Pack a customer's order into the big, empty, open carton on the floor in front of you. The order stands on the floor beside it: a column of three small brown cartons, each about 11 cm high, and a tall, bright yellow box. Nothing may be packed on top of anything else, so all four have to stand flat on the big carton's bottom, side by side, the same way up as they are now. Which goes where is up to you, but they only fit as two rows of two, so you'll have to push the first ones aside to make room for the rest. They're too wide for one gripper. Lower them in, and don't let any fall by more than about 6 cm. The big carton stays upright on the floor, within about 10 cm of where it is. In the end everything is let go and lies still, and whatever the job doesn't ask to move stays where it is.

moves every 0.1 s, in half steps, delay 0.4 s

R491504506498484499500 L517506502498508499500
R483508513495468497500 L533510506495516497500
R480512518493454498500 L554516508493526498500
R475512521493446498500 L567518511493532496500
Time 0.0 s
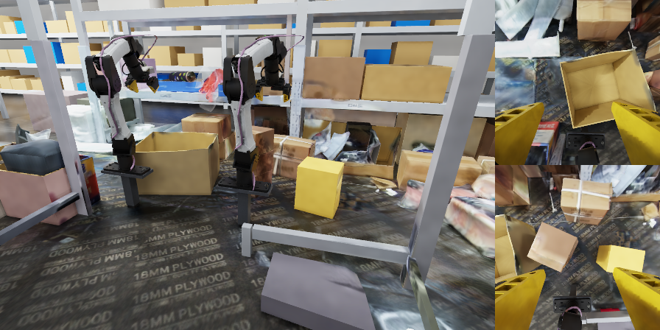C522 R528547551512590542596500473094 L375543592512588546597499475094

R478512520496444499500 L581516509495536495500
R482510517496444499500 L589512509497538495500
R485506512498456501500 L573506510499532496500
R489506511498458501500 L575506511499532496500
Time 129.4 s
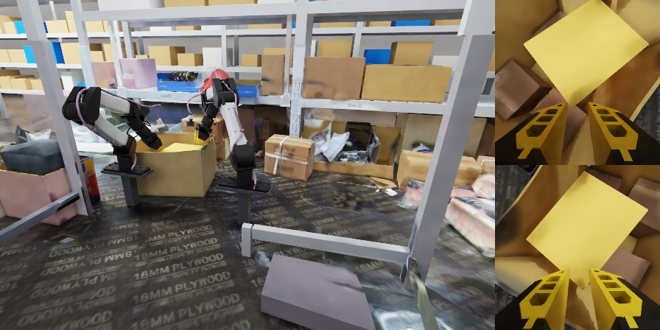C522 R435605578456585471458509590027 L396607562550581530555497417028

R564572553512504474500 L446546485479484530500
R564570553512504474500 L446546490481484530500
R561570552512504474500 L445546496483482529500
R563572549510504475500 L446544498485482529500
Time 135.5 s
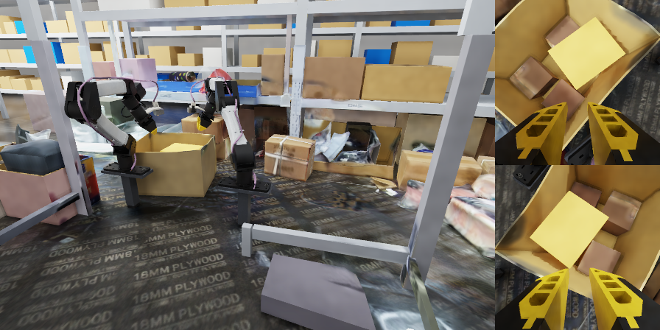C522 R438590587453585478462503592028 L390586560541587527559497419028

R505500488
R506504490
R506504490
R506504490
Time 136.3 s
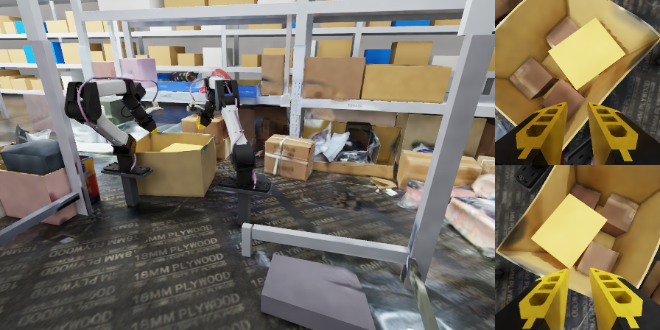C522 R437588587453585479461502592028 L390586560541587527559497420028

R506504490
R505504488
R505504488
R506504490
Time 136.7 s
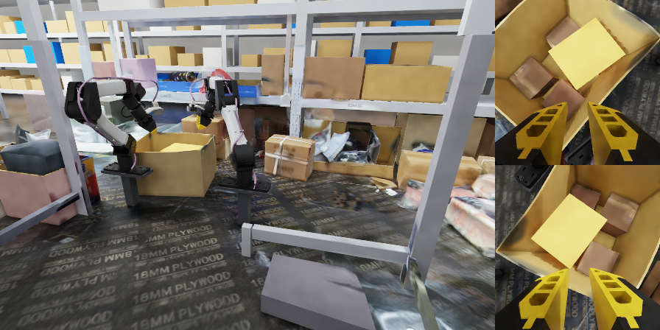C522 R437588587453585479461502592028 L390586560541587527559497420028

R506504490
R505504488
R506504490
R506504490
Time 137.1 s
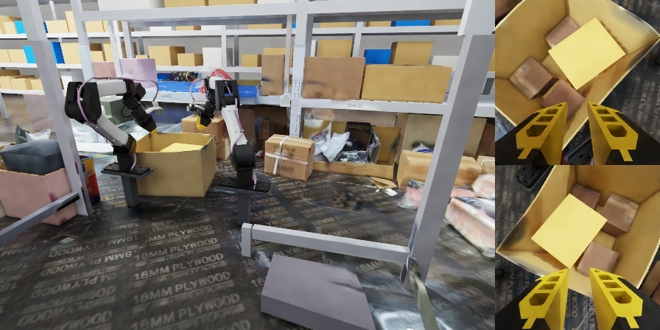C522 R437588587453585479461502592028 L390586560541587527559497420028

R504502491
R504502491
R504502491
done
